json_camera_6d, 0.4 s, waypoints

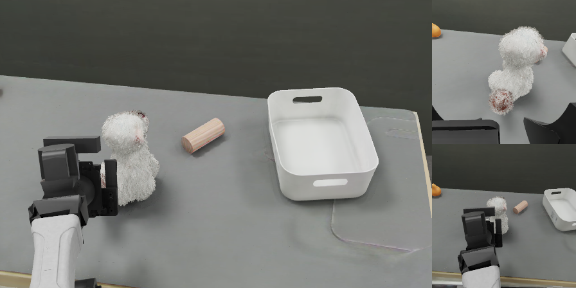R -230 109 1133, 7 -18 98, 100 -1 -7, 72. Camera 966, 0 -74 -68
{"arm": {"position": [-0.230, 0.109, 1.133], "rotation": [-0.025, -0.984, -0.178, 0.997, -0.012, -0.074], "gripper": 0.072}}

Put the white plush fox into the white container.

{"arm": {"position": [-0.234, 0.083, 1.179], "rotation": [-0.020, -0.972, -0.234, 0.999, -0.010, -0.045], "gripper": 0.073}}
